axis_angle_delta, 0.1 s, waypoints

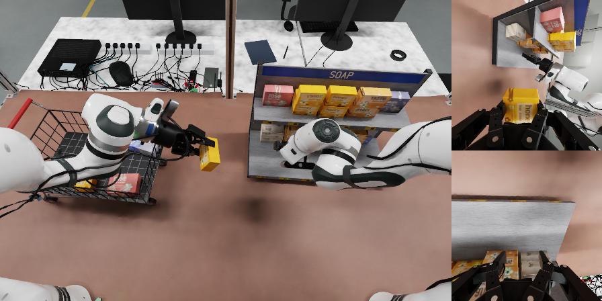R 564 -226 134, 40 11 -91, -1 99 11, 68. L 435 75 325, -2 -85 -52, 3 -52 85, 58. Camera -6 10 1011, 54 1 -84, 2 -100 0

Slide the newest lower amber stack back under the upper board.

right position: -2.6 1.3 3.3; rotation: -0.98 0.01 -0.22 1.6; gripper: 6.8
left position: 0.5 -1.7 -0.8; rotation: -0.44 -0.87 0.21 2.1; gripper: 1.7
